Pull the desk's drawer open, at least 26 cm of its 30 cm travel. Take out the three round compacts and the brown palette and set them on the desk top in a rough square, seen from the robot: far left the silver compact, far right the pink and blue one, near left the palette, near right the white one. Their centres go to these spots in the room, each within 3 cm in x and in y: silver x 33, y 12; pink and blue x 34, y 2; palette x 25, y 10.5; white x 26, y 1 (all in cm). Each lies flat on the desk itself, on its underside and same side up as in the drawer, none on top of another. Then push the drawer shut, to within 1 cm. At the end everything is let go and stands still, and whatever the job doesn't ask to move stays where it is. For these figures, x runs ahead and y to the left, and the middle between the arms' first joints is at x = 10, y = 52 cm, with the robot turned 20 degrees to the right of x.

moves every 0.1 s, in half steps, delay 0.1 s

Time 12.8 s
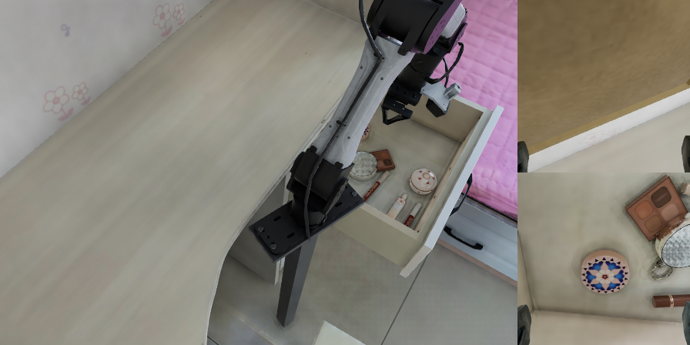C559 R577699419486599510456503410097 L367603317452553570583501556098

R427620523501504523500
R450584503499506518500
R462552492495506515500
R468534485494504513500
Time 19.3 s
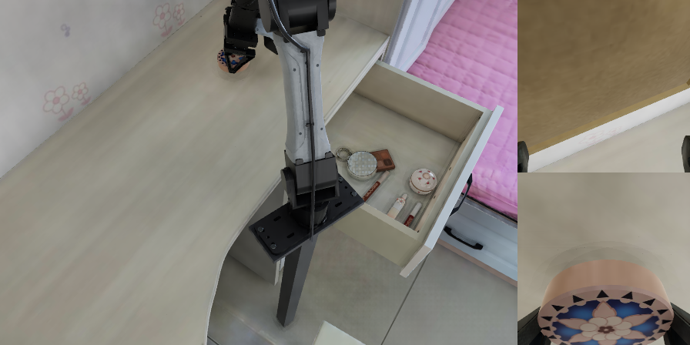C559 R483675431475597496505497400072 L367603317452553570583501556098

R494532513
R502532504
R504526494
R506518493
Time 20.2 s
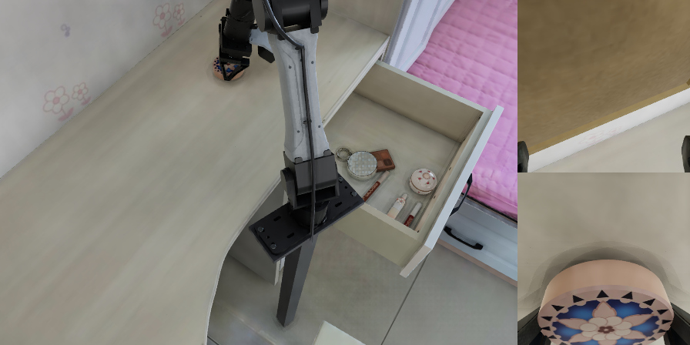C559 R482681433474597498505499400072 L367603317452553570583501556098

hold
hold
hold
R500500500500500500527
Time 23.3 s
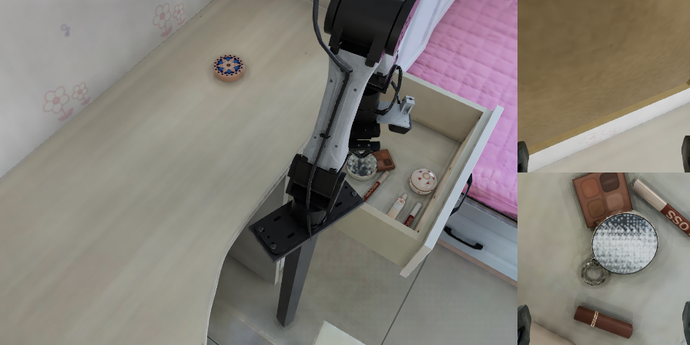C559 R560706396516598509493510401097 L367603317452553570583501556098

R521554483491498495500
R514522488494496496500
R516500496498498494500
R514498498498498494500
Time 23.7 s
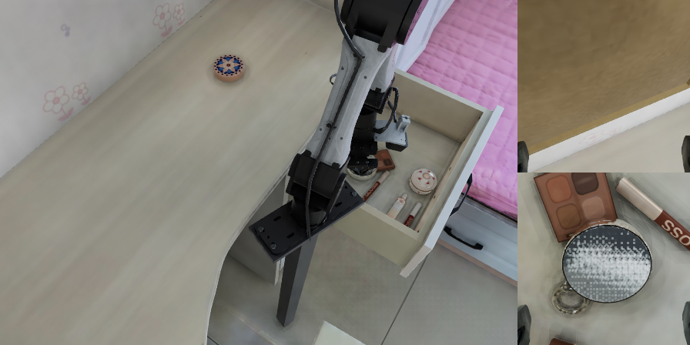C559 R561713394516598507494508400097 L367603317452553570583501556098

R514498497498498494500
R514498497498498494500
R510498498
R506498500
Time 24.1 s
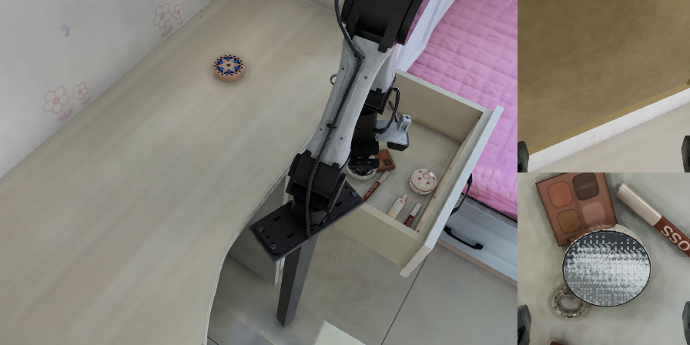C559 R562713393517598506495507400097 L367603317452553570583501556098

R505498502
R503500503
R503500503
hold
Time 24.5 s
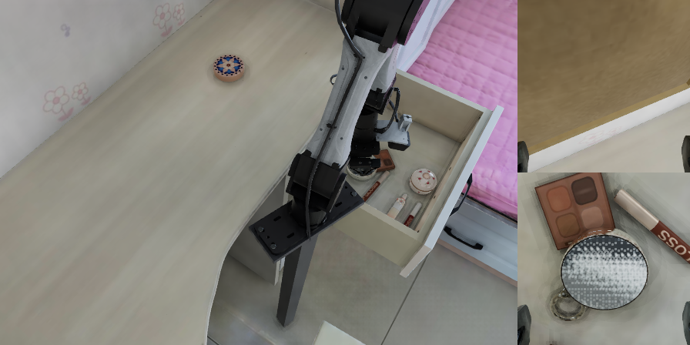C559 R563713393518598505495506400097 L367603317452553570583501556098

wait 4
R502498504
R502498504
R513512516504500498500
R525524529506500498500
R526540526
R520550518
R502552495497500503500
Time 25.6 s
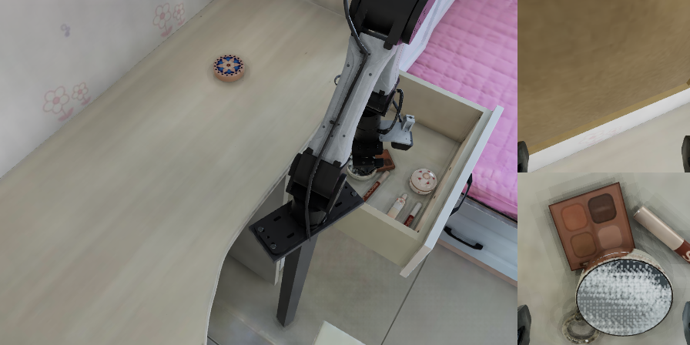C559 R567719397520598508495509401097 L367603317452553570583501556098

R488550477493498505500
R487530479495498504500
R483520485499498507500
R481512490499498509500
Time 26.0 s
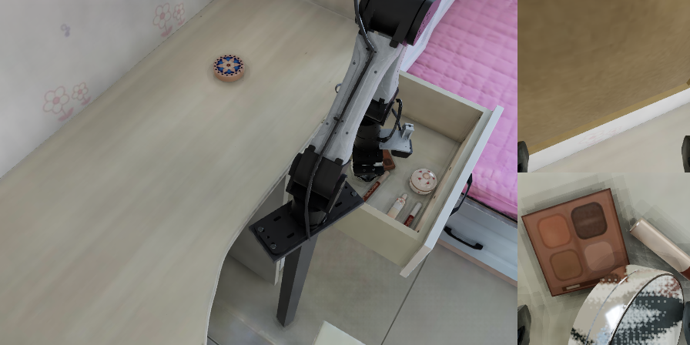C559 R568724395521598505495507400098 L367603317452553570583501556098

R482506492499500509500
R484504492500500506500
R486504493500500506500
R485504491
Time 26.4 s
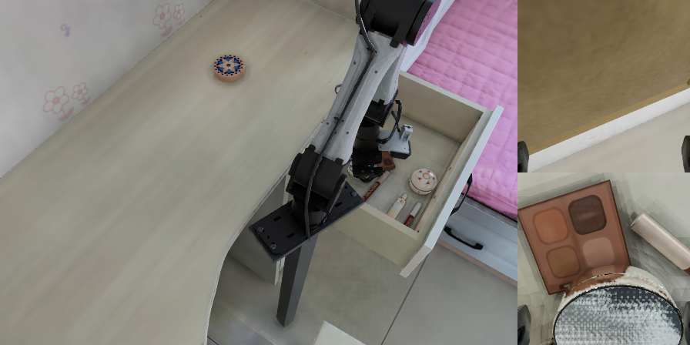C559 R567725395520598506495507400098 L367603317452553570583501556098

R488504492
R493502492
R496502495
hold
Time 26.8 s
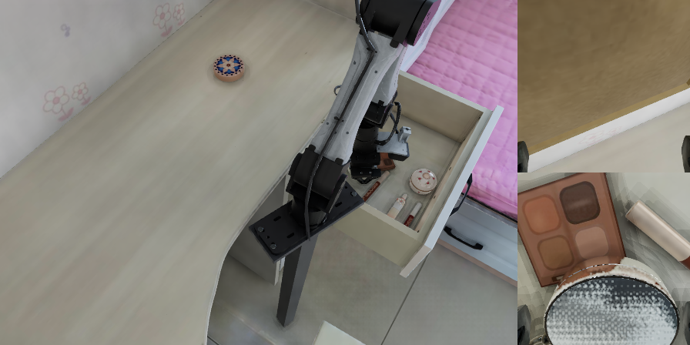C559 R566725395518598506495507400098 L367603317452553570583501556098

hold
hold
hold
R501500502500500500460
R500498500500500500460
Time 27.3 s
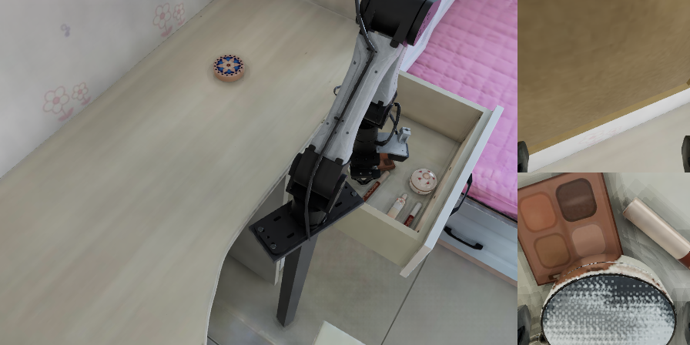C559 R566725394518598506495507400076 L367603317452553570583501556098

R501498502500500500460
R503498501499500498460
R503498501499500498460
R503498501499500498460
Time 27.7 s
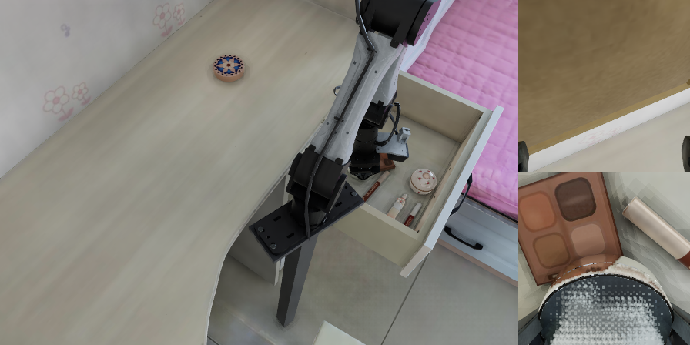C559 R566725394518598506495507400072 L367603317452553570583501556098

hold
R506478510503500497490
R511460517507500495490
R508436510505498496490
R504416500505494496490
R517386495503476497490
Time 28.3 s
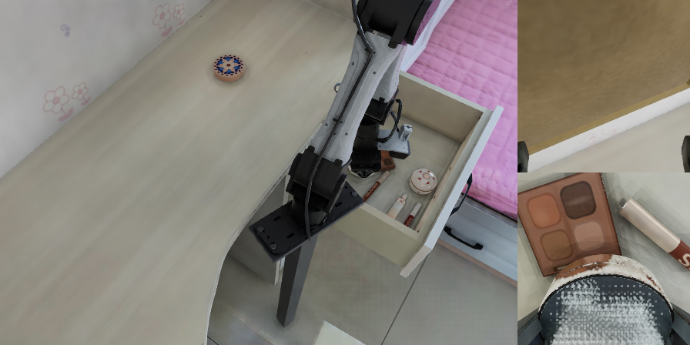C559 R565719393517598505495506400072 L367603317452553570583501556098

R534362493500460496490
R539348501501446497490
R535346512504436498490
R518344529506432498490
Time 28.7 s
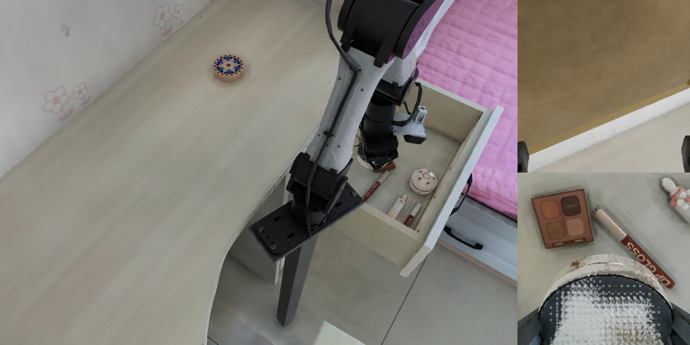C559 R567698387512599500513499401072 L367603317452553570583501556098

R501340540507430497490
R453364549509430496490
R414390559511430495490
R374424557508432499490
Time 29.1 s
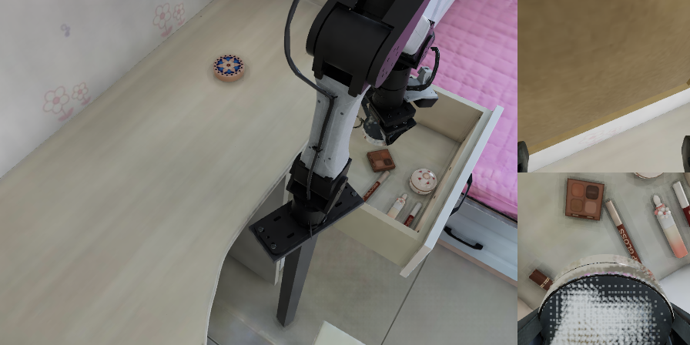C559 R560677389510599502546497411072 L367603317452553570583501556098

R363442556506438500490
R358456553507444501490
R354464550507448501490
R352466551508452503490
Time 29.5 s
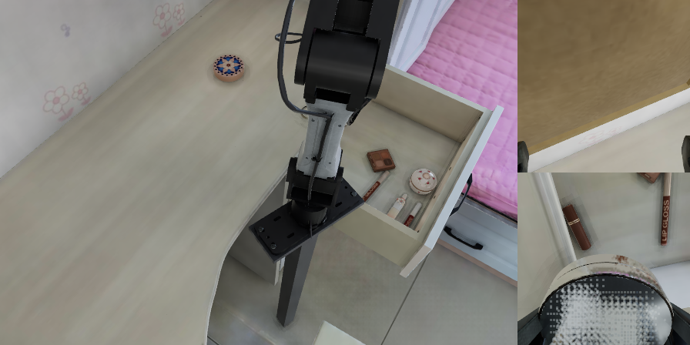C559 R535673394508600502575495434072 L367603317452553570583501556098

R348468551506454504490
R346472547502454506490
R342480542500454506490
R342480540499454507490
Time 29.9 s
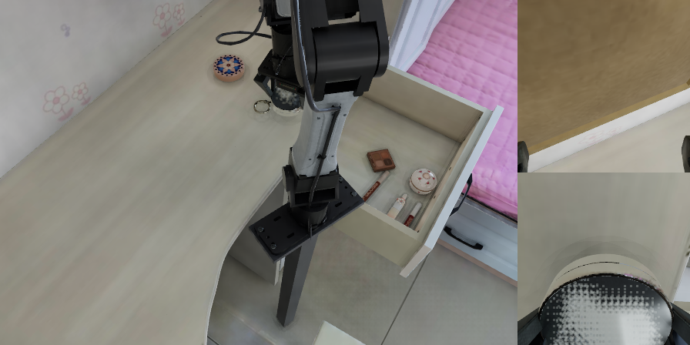C559 R510671401506600503592495460072 L367603317452553570583501556098

R337478540499454509490
R336480538497452510490
R336482536497452510490
R355506531497452510490
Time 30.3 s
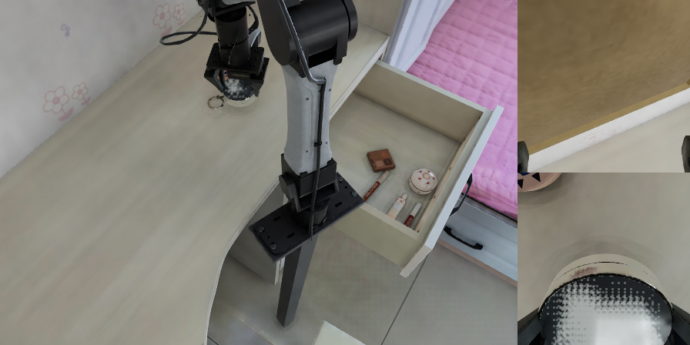C559 R485670406504600501599496486072 L367603317452553570583501556098

R374528525497452510490
R421542513497460508490
R453544511499468507490
R473532509501480508490
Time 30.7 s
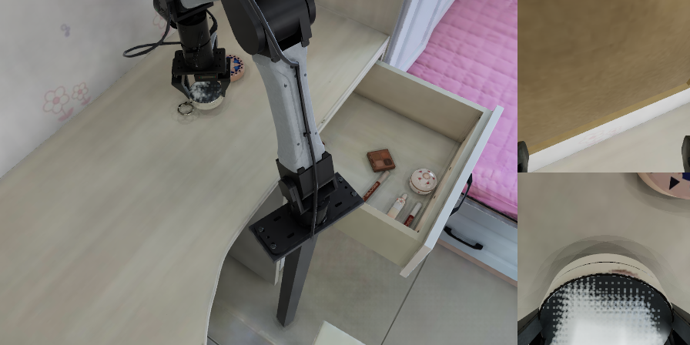C559 R472678409503600498600497506072 L367603317452553570583501556098

R482530503500486506490
R489520494497490503490
R494514490496492502490
R492506490497494503490
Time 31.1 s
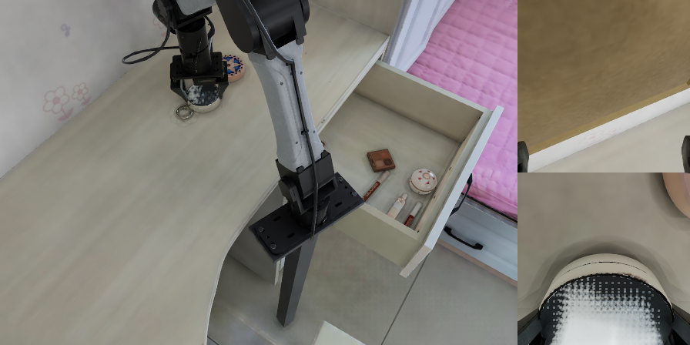C559 R470681410502600500600498509072 L367603317452553570583501556098

R491504493497494503490
R491504493497494503490
R491504493499494503490
R493504494
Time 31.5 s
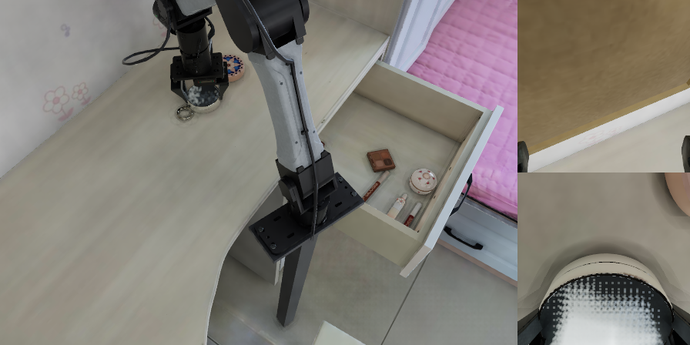C559 R470681410502600500599498510072 L367603317452553570583501556098

R495504493
R495504493
R497504493
R497504493
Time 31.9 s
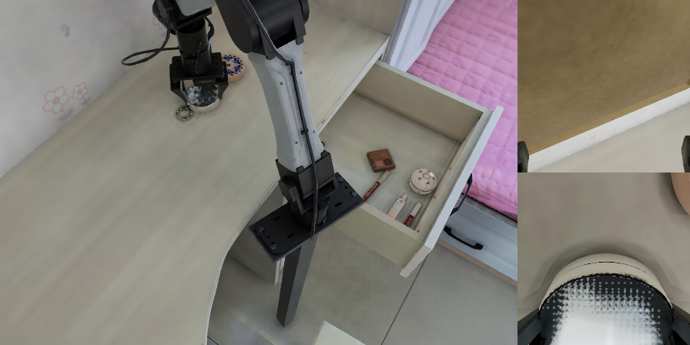C559 R470681410501600500599499512072 L367603317452553570583501556098

R497504493
R500504494
R500504494
R501504493
R501502493
R502502495
R502502495
R500502496
R502502495
R502502495
R502502495497500499527
R502502495497500499527
R501502497497500499522
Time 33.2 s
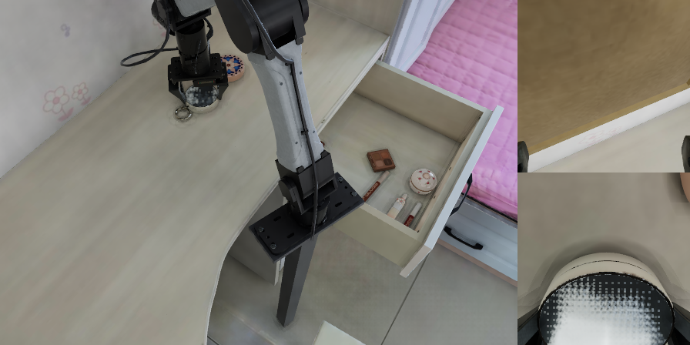C559 R469682408501600499599499513097 L367603317452553570583501556098

R501496508
R502496510
R501494513
R493450520509502505500
R486406525515502509500
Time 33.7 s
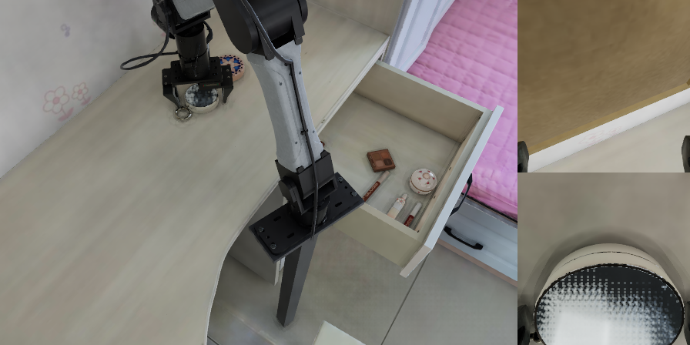C559 R470682407502600497599499513097 L367603317452553570583501556098

R512384530515502511500
R542374530518502512500
R596414517514502507484
R633460504508498503484
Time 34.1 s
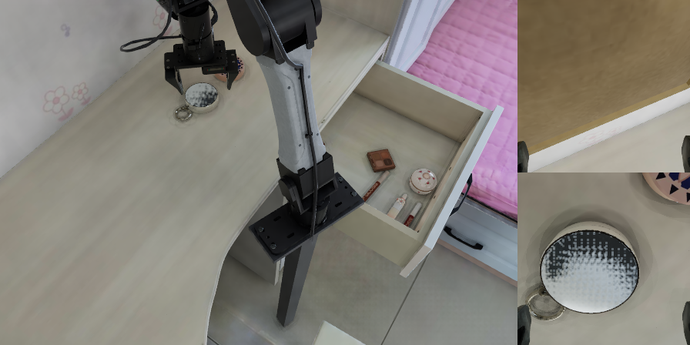C559 R476667410499600501599501511089 L367603317452553570583501556098

R657500482499492498493
R657518477497486497500
R653510483502482499500
R653500488504482500500
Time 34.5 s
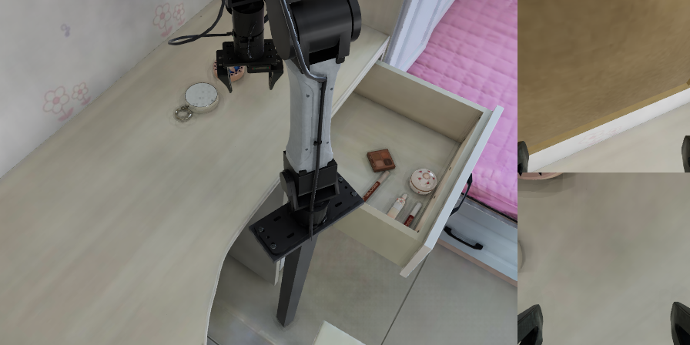C559 R503670406501600496600500509082 L367603317452553570583501556098

R653494490507482501500
R654494491507480501500
R654500487506480500500
R654506487506478500500
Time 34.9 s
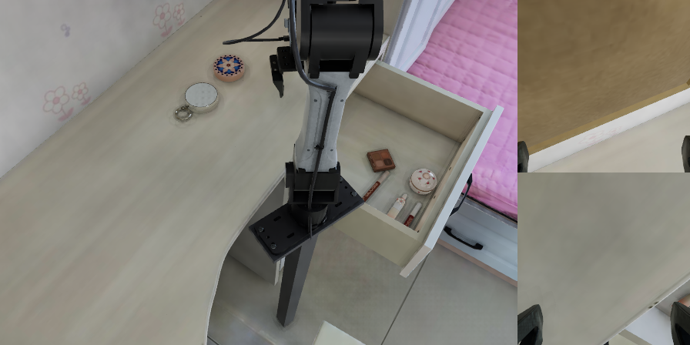C559 R530671404499600496600501509082 L367603317452553570583501556098

R652520486506478498500
R649534485504478498500
R640562484499478498500
R632576485499478498500
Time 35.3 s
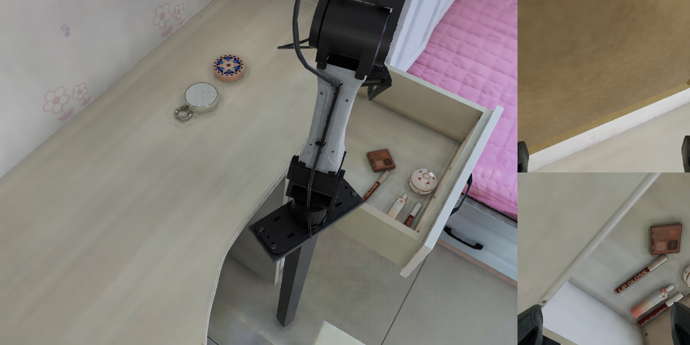C559 R555677402499600499599501512082 L367603317452553570583501556098

R615594492501478497500
R604606495501480497500
R587620497501484497500
R576626497501486497500
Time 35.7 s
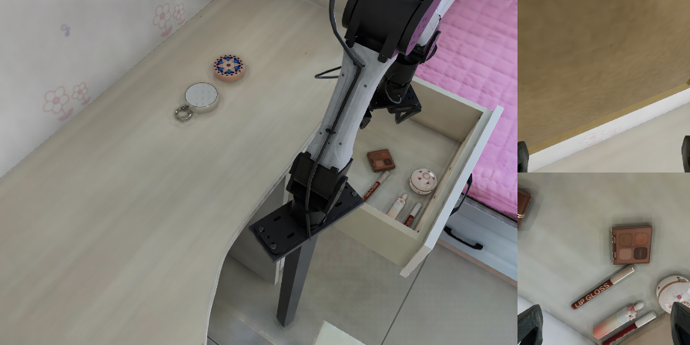C559 R572697400498600499598502518082 L367603317452553570583501556098

R556612499501490497500
R537596500499492498500
R526552505501494497500
R523518508502496495500
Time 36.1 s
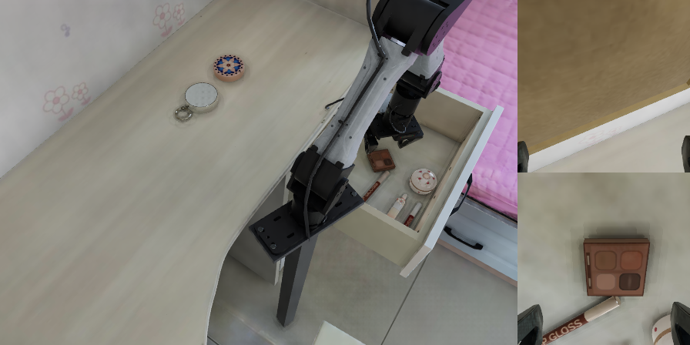C559 R576716399496600497597504522082 L367603317452553570583501556098

R523494510504498494500
R524492512504500494500
R522492511504502494500
R521492509504502494500
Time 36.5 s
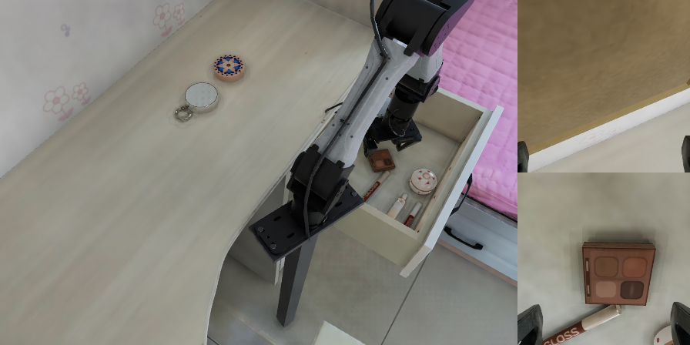C559 R577716399497600498597503523082 L367603317452553570583501556098

R517494506502502495500
R512494504
R509496505
R505496502
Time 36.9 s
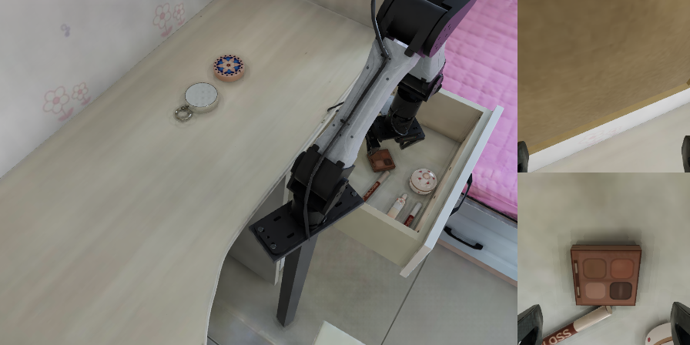C559 R579716400498600499598502522082 L367603317452553570583501556098

R503496501
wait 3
R497510499
R497522497
R494542496500502500500
R489562489
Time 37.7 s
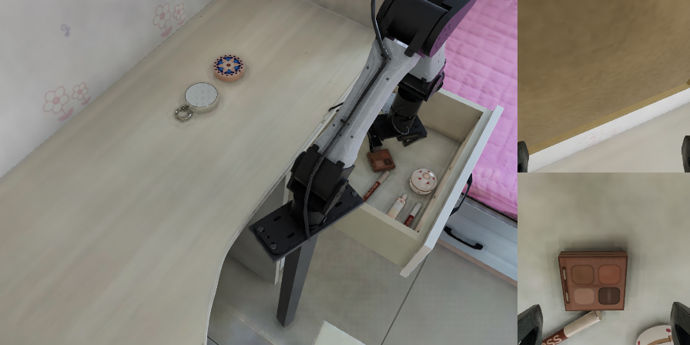C559 R582717403502600503597497522082 L367603317452553570583501556098

R480570478492502507500
R478564477492502507500
R485540484496502506500
R487524488495502504500
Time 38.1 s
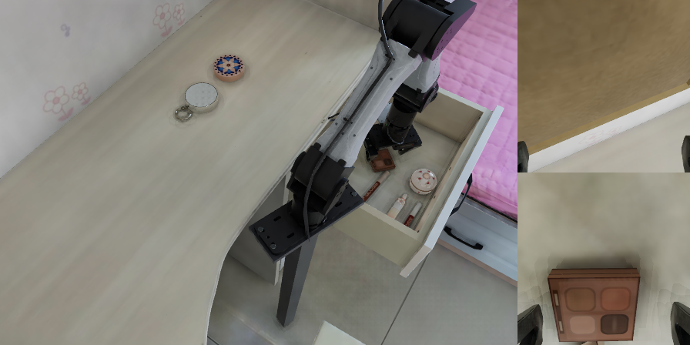C559 R580725401501600501598499522082 L367603317452553570583501556098

R489516489495502504500
R489516489
R489516489
R489516489
R490512491
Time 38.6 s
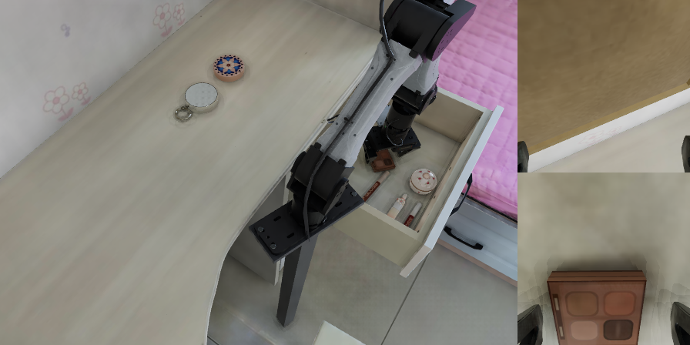C559 R579727400500600500598500522082 L367603317452553570583501556098

R494506496
hold
hold
R497502499500500500460
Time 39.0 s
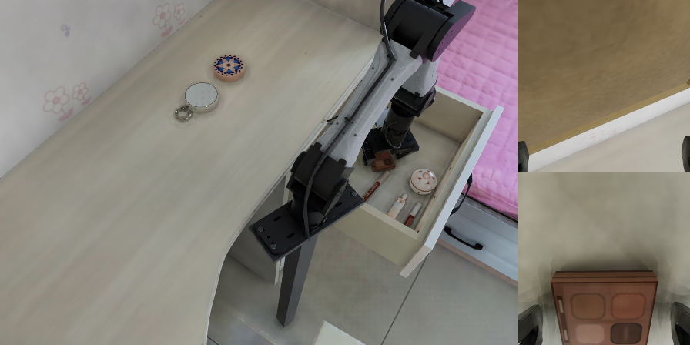C559 R579727400499600499598501521082 L367603317452553570583501556098

R498500501500500500460
R498500501500498500460
R498500501500498500460
R498500501500498500460
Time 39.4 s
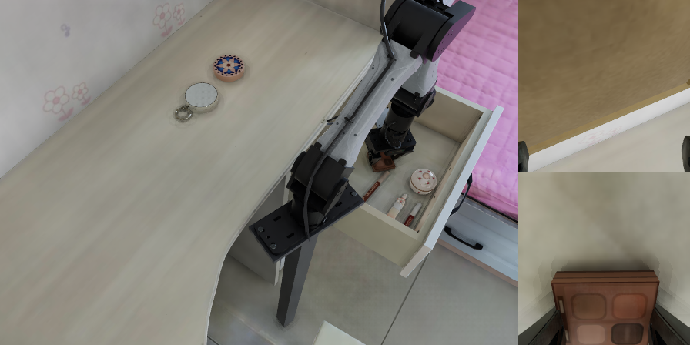C559 R579727400499600499598501521054 L367603317452553570583501556098

R498500501500498500460
R502462504502500499490
R506422509505500496490
R491374510505496496490
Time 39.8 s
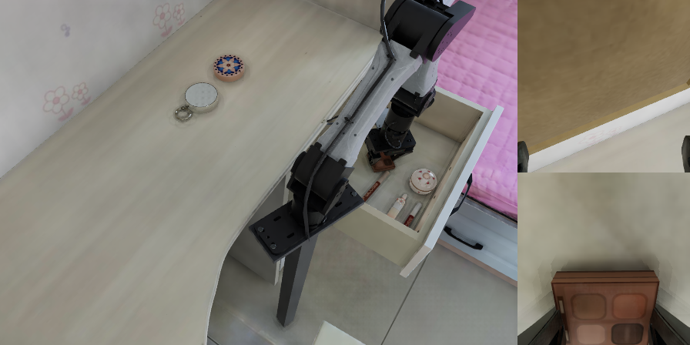C559 R578725399498600498598502521054 L367603317452553570583501556098

R478338515509494494490
R469332508507494495490
R465344504504496498490
R449354497
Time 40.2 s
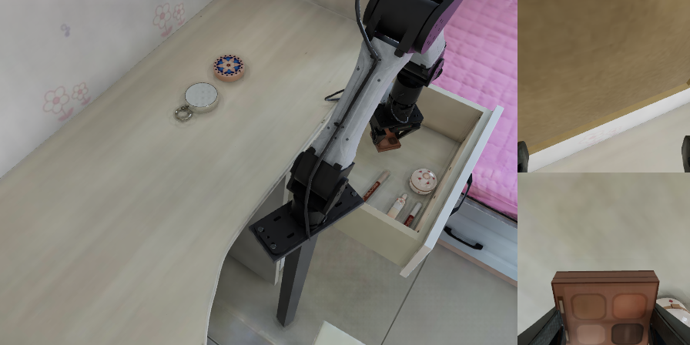C559 R575699399499600498597502524054 L367603317452553570583501556098

R438356501504498498490
R411366510507498495490
R390380512509498494490
R365410507509500496490
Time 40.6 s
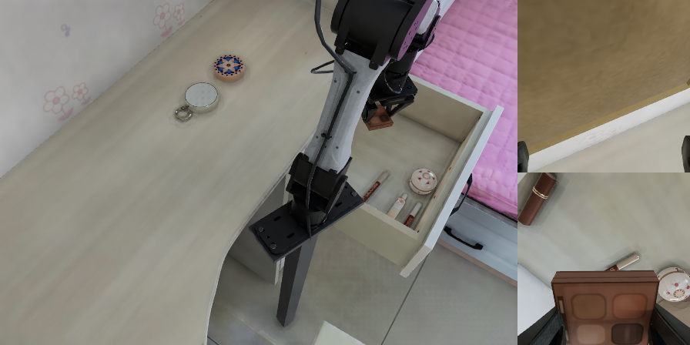C559 R561678400499600498596502529054 L367603317452553570583501556098

R349438494504504498490
R339464486500508500490
R338478484500510500490
R341486480501512502490
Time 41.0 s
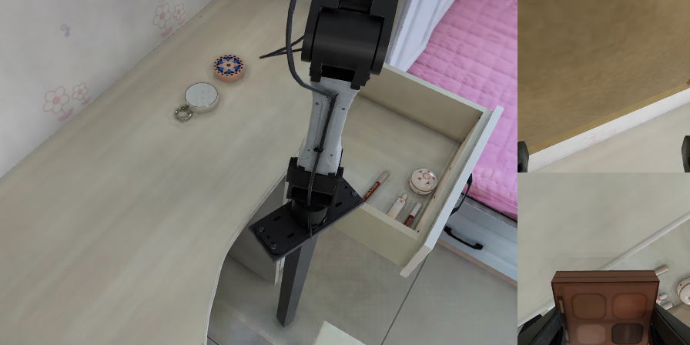C559 R534670402500600500594500535054 L367603317452553570583501556098

R342488478500514500490
R344488477498516501490
R345488481500516500490
R363506491503516501490
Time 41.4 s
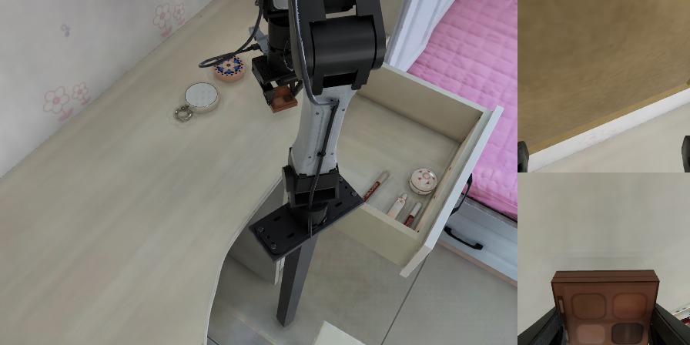C559 R506669399501600498592500538054 L367603317452553570583501556098

R377524500503516501490
R427544501501516502490
R465550504503514501490
R490542502501510502490
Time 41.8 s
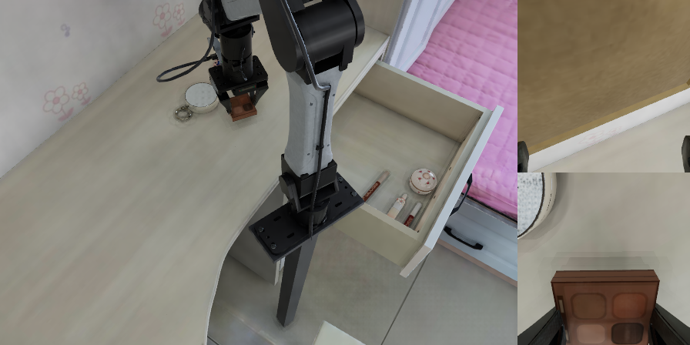C559 R490676400500600500594500535054 L367603317452553570583501556098

R504542488497506499490
R506530483495504498490
R506518483
R505508485
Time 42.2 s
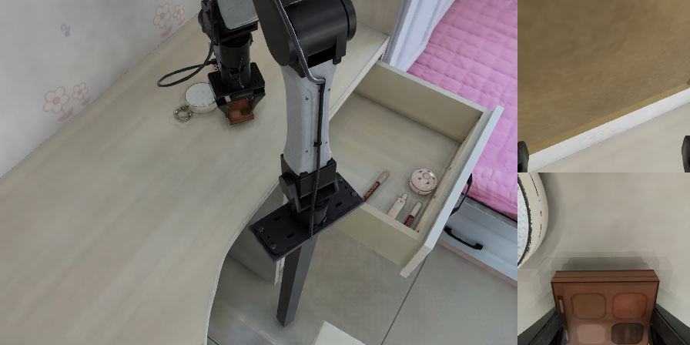C559 R490680400500600500595500532054 L367603317452553570583501556098

R506506487
R505506485
R505506485
R503504490
